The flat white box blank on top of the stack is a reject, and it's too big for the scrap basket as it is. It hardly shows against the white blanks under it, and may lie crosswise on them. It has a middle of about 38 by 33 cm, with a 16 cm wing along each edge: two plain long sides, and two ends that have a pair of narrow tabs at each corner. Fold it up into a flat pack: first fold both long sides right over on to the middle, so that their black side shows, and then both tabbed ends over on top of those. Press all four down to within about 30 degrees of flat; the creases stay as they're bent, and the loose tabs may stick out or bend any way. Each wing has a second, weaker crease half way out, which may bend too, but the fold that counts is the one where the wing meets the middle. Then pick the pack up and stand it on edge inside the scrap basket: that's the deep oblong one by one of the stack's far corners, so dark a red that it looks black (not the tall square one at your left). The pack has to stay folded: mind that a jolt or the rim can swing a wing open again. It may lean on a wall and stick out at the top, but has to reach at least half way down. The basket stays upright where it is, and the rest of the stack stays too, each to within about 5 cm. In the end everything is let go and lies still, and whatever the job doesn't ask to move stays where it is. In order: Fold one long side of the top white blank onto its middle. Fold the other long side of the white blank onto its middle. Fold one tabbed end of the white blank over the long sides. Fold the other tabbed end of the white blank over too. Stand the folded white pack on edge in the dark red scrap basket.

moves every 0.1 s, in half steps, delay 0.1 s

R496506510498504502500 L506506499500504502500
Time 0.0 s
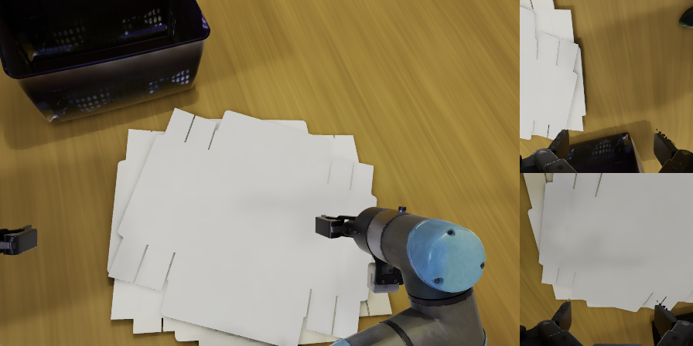C562 R569672317496589546400500491088 L422674303498588547400502493088

R493512519495510503500 L515512496499510504500
R491516527495512505500 L519516495501514506500
R491514527495512505500 L519516495501514506500
R491514527495512505500 L519516497501512506500
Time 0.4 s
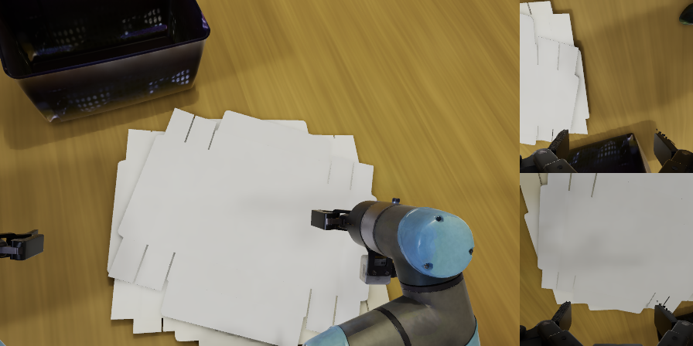C562 R568675320497590544400498496088 L424676302499588547400500499088

R489514529493514505500 L521516497501512506500
R493508519495510503500 L514510498501508504500
R493508519497510504500 L514510498501510504500
R493510519497510504500 L514512498499512506500
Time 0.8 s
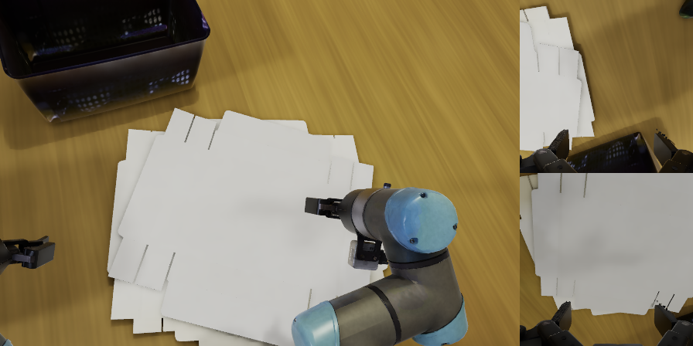C562 R566678325498591541400495504088 L428679302500588548400496506088

R491516529495512505500 L519516497501514506500
R491516529493512505500 L519516495501512506500
R491514529495512505500 L519516495501512506500
R489512527495512505500 L521516495499514506500
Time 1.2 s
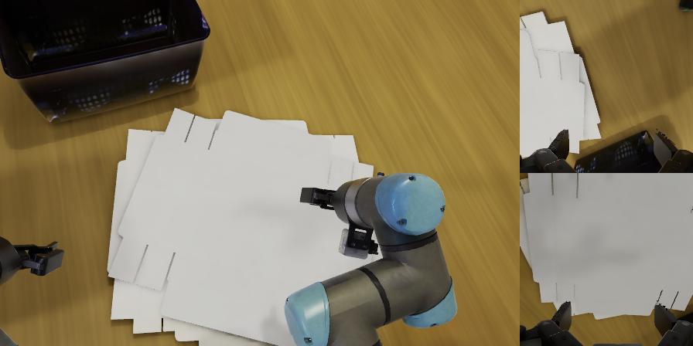C562 R564681330498593537401493512088 L431682301500588548401493514088

R493508519497510504500 L512512498499510504500
R493510519495510503494 L512512498501510504494
R492512521495510503494 L514512498501510506494
R491514527495512505495 L521516495501512506494
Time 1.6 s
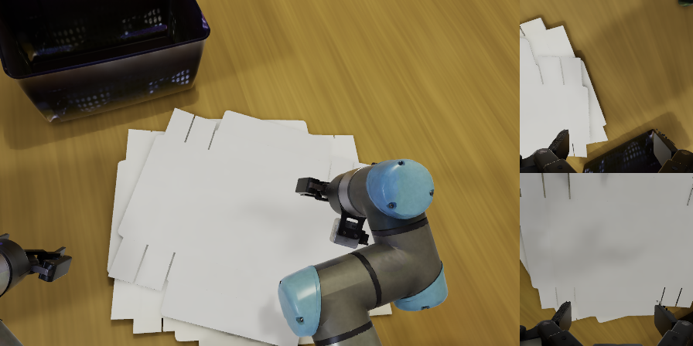C562 R563683333498594535402491518085 L434684301501588548403490520085

R491514527495512505500 L519516495501512506500
R491514527495512505500 L519516495501514506500
R489514529495512505500 L521514497501514506500
R493508519497510504500 L514510498499510504500
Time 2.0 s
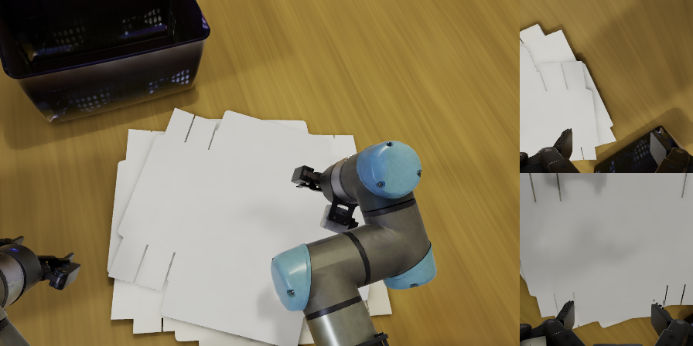C562 R561686338498595532404489527082 L438687300502588548405486529082

R493508519495510503500 L512512498499508504500
R492510521495510505500 L515512496501510506500
R491516529493512505500 L519516497501512506500
R491516527495512505500 L519516495501514506500
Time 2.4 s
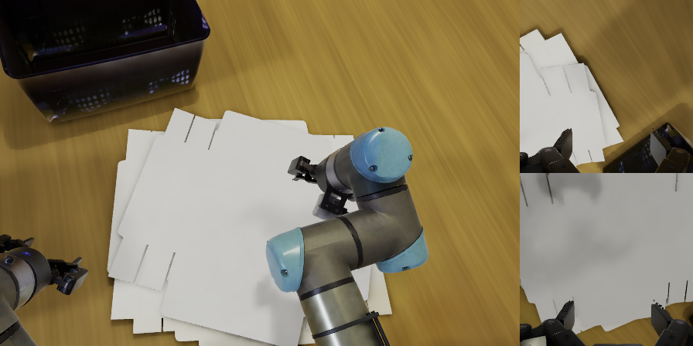C562 R560688342497596529407487533082 L441689299502588548408483535082

R491514527495514505500 L519516497499514506500
R489514527495514505500 L519516495501514506500
R492508521497510504500 L512510498501508504500
R493510519495508503500 L513512496501508504500
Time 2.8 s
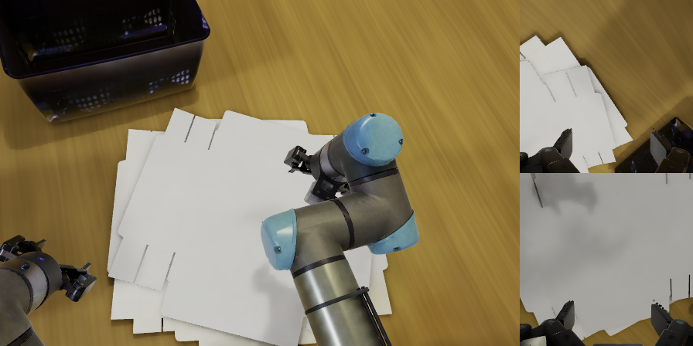C562 R558691346497597526410486541082 L444692298503588548412480542082

R492512521495510503500 L516512499499510506500
R491516527493512505500 L519518495499514506500
R491516527495512505500 L519516497501514506500
R491514529495512505500 L519518497501512506500
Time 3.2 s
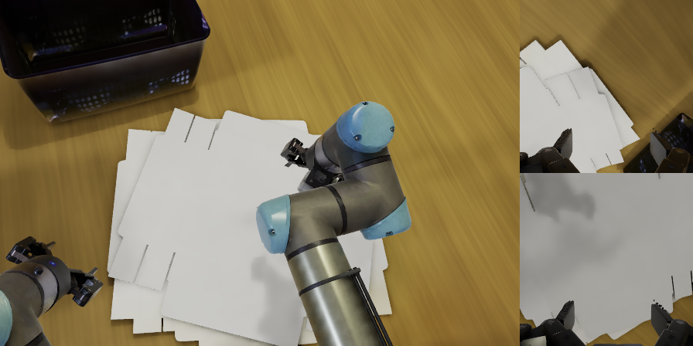C562 R557694350496597523413486546082 L447695298503588547415477548082

R491514529495514505500 L521516497501512506500
R493508519495510503500 L513512496499508504500
R493510517495508503494 L513510496501510504493
R492512521495510503494 L515512496501512506493
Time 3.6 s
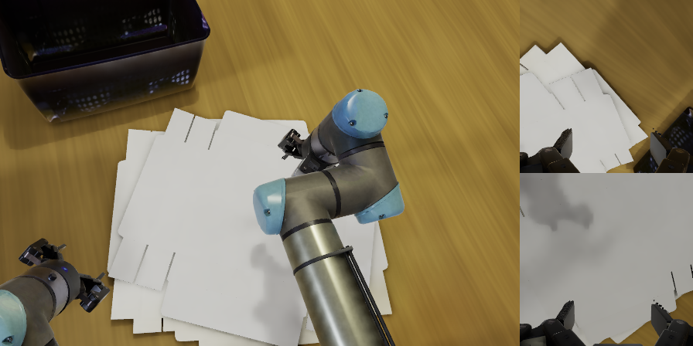C562 R555696354495598520417485553082 L450697297504588548419475553081

R489516529495512505494 L519516497501514506494
R491516529495514505500 L519516497499512506500
R491514527495512505500 L519516497501512506500
R491514527495514505500 L519516497501514506500
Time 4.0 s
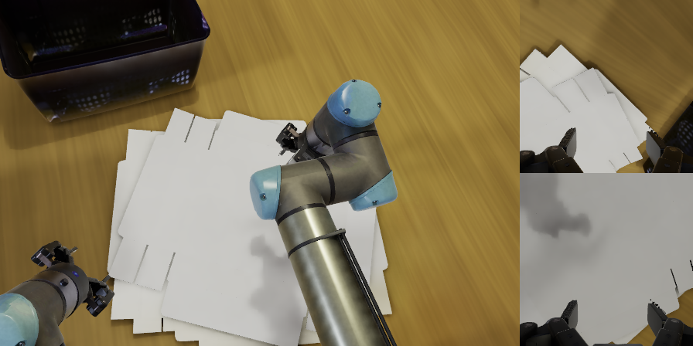C562 R554699359494598517421485559076 L453700297504588547425472559075

R493510519495508503500 L512512498501510504500
R493512519495510503500 L512510498499510504500
R492512521495510503500 L515512496499510506500
R491516527495514505500 L519516495501512506500
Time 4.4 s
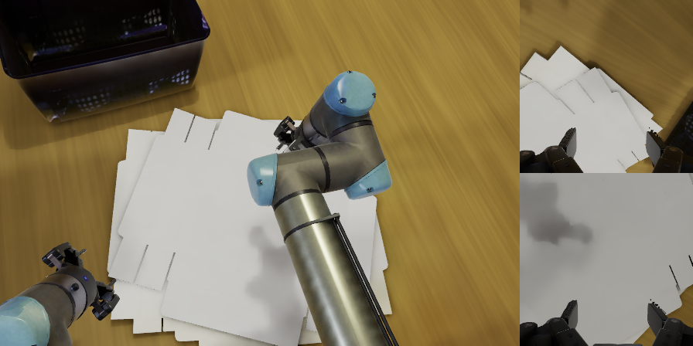C562 R552701362493599515425485565076 L456702296505588547430469564075

R491514527495512505500 L519518495501512506500
R491516527495512505500 L519518497501512506500
R491514529493512505500 L519516497499514506500
R495512519495510503500 L512512498499510504500
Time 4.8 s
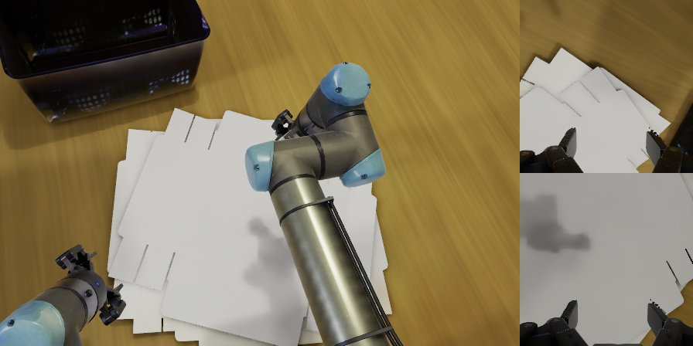C562 R550704367491599512431485571076 L459705295505588547436466569075

R495510519495510503500 L512512498499510504500
R492512521495510503500 L517514497501510504500
R489516529495512505500 L521518495501512506500
R489516527495512505500 L519516495501512506500
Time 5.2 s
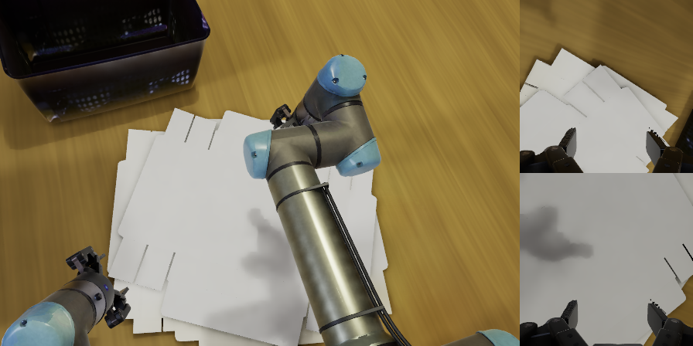C562 R549707372489599509437486576076 L463708295506588547443464574075

R491516527495512505500 L519516497501514506500
R491514529493512505500 L519516497499514506500
R495512519495510503500 L512512498499510504500
R493510519495510503494 L512512498499508504494
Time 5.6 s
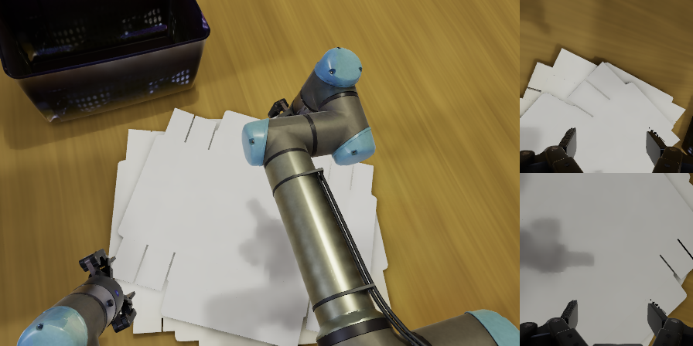C562 R547709376487599507443487581076 L466711294507588547450463578075

R492512521495510503494 L514514498501510504494
R491516529495512505495 L521518497501514506494
R491516527495512505500 L519518495501514506500
R491516527495514505500 L519518495501512506500
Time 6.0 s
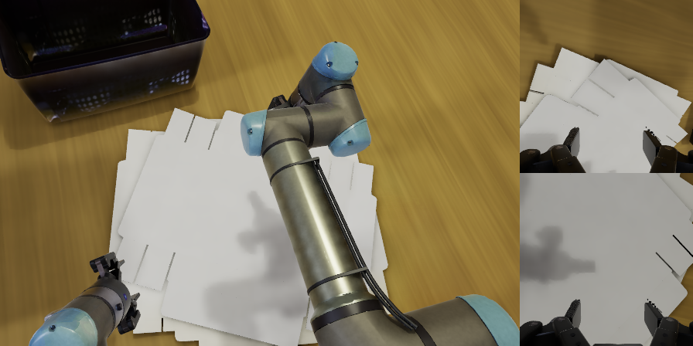C562 R546712380484599504449488585070 L469714294507588546458461582069

R491516527493514505500 L519516495501512506500
R495512519495510503500 L512512498499508506500
R493510519495508503500 L512512498499510504500
R492512521495510503500 L514514498499510504500
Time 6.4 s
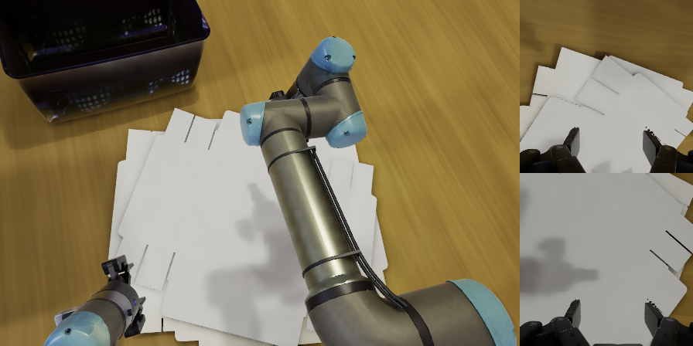C562 R544714384482598502455490589070 L472716293507589546463459584069

R491516529495512505500 L519516497501514506500
R491516527495512505500 L519516497501512506500
R491516527495512505500 L519516497501514506500
R491516527493514505500 L519518497499512506500
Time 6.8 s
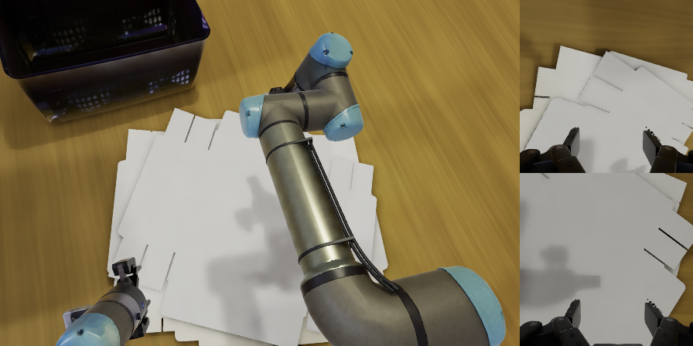C562 R543717388480598501462491592070 L475719292508589546471458586069

R495512519495510503500 L513514496499510504500
R492512521495510503500 L513512496499508504500
R492512521495510503500 L515512496501510504500
R491516529495512505500 L521516497501514506500
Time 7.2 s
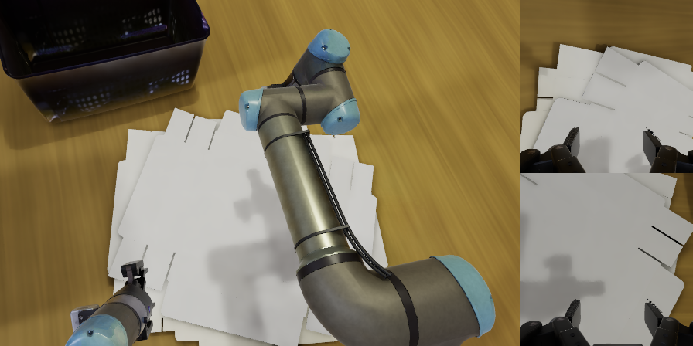C562 R541720393477597499469494595070 L478721292508589545479457588069

R491516527495512505500 L519518497501514506500
R491516529495512505500 L519518497501514506500
R491516529493514505500 L519518497501512506500
R495512519495510503500 L512512498499508504500
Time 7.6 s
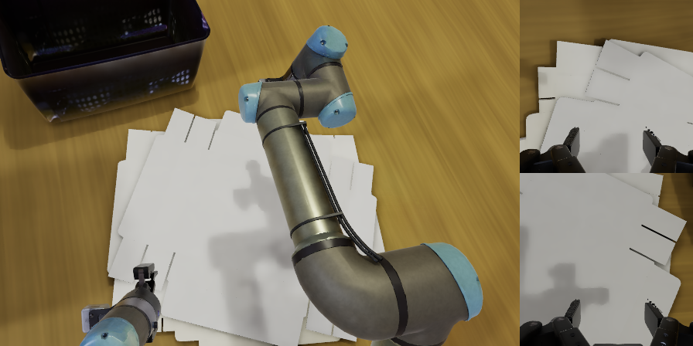C562 R539723398474596497477497597070 L482725291509589545489456589069

R493512519495510503495 L512512498499508504494
R492512521495510503495 L515512496499510506494
R491516527493512505495 L519516497501514506495
R491516527495512505500 L519518495501514506500
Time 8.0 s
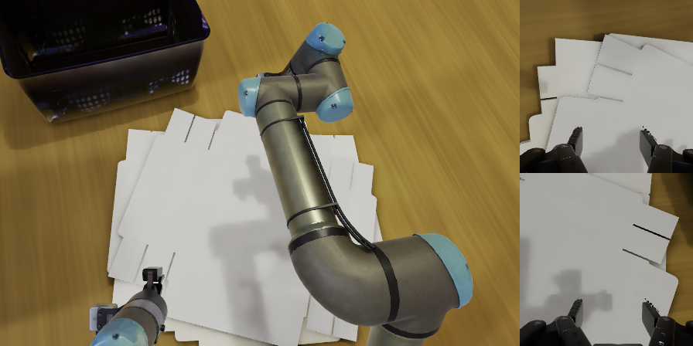C562 R538725401472596496483499598066 L484727291509589544495456590062

R491516527495512505500 L519518497501514506500
R491516529495514505500 L521518495499514506500
R495512519495510503500 L512512498499508504500
R495512519495510503500 L512512498501508504500
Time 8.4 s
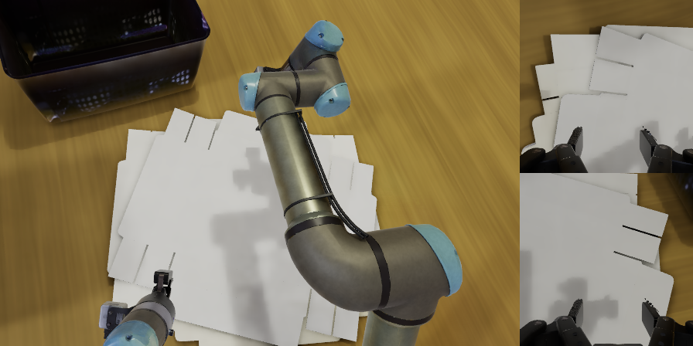C562 R536728406468595495490502600065 L488730290509590544504456590062

R492514521495510503500 L514512498501510506500
R491516529495512505500 L519518495501514506500
R491516527493512505500 L519516495499514506500
R491516527493512505500 L519516497501512506500
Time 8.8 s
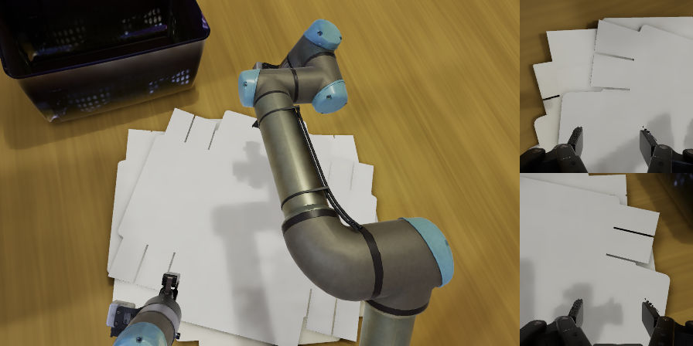C562 R534730410465594494498505600065 L491733289509590543512456589062

R491518527493512505500 L519516497501512506500
R495512519497508504500 L512510498501508504500
R495514519495510503500 L506506499
R495516519495512503500
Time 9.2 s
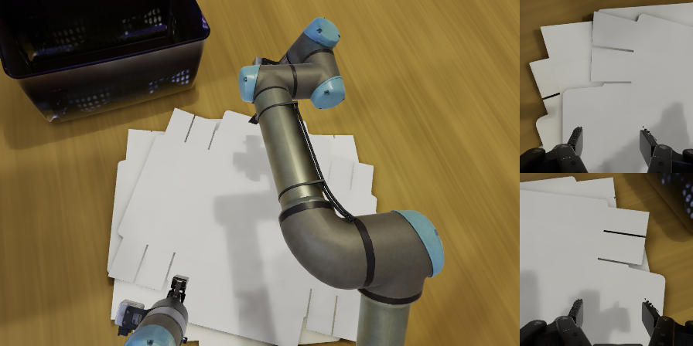C562 R533733414463593494503508600065 L494735289509590543519456588062

R494522525493514505500
R494522523495512505500
R494522525495512505500
R494522525495512505500
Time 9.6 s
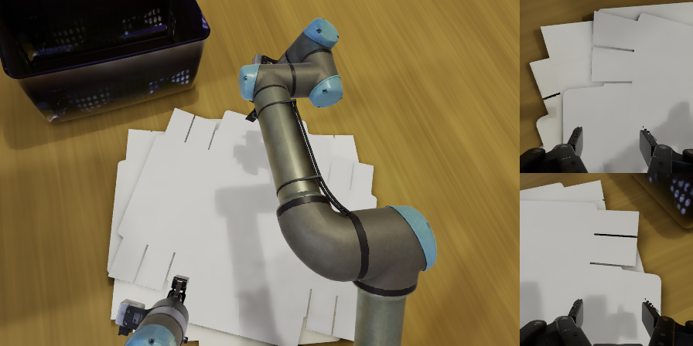C562 R532737418460591493511512599065 L494735289509590543519456588062

R497514520495510503500
R497518516495506503495
R497520516496506501495
R497528520495506503495
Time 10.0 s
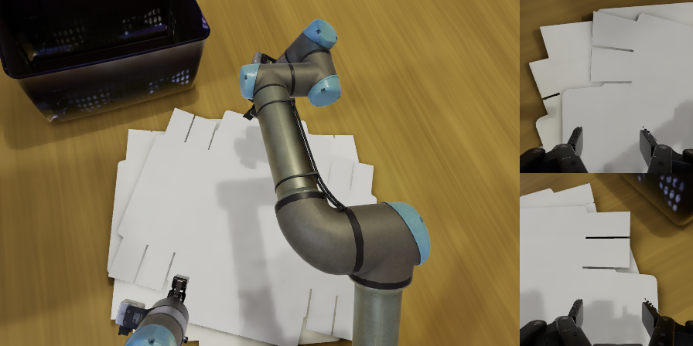C562 R531740422457590493516516598061 L494735289509590543519456588062

R497526520495506503500
R499528518495506503500
R499526520496506501500
R499522516496506501500
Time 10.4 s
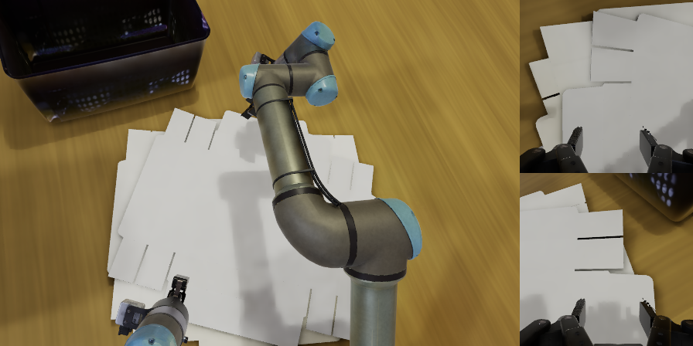C562 R530745425456589492519519596060 L494735289509590543519456588062

R500524514
R500528512
R502530514498500502500
R501530516
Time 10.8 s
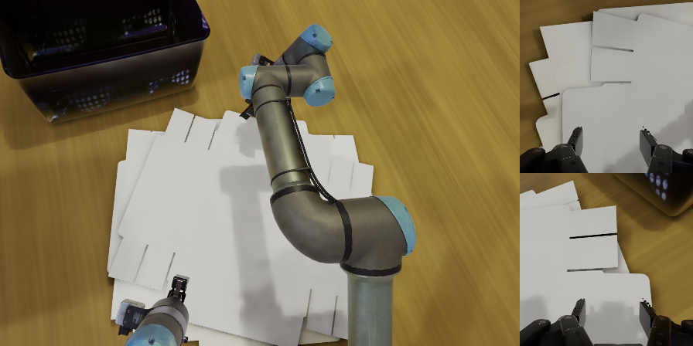C562 R530750427455589491521520596060 L494735289509590543519456588062

R502530514496500501500
R500530514
R502528514496500501500
R502522511
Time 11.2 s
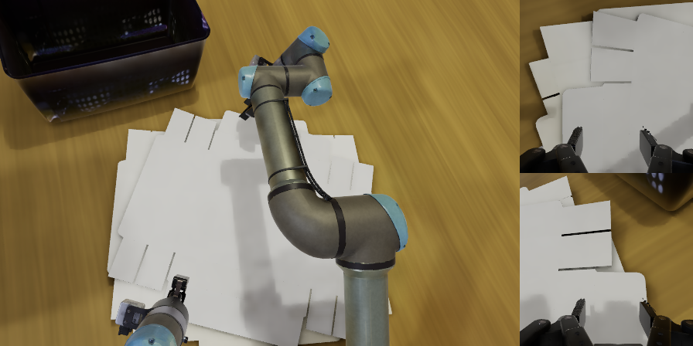C562 R530755430455588489521522595060 L494735289509590543519456588062

R503522509
R501522506498500500500
R503524509
R503520507
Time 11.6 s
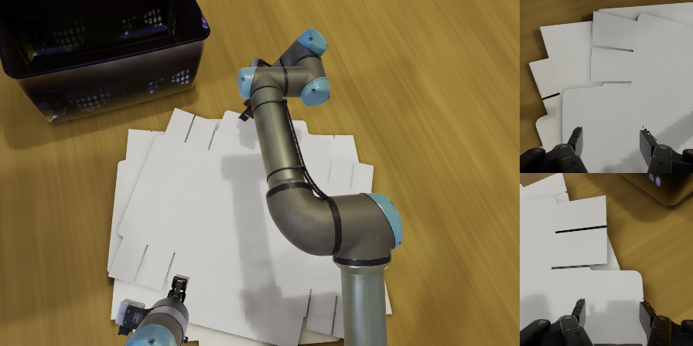C562 R530759431454588488520524595060 L494735289509590543519456588062

R503518507498500502500
R503516507
R503516507
R503514505
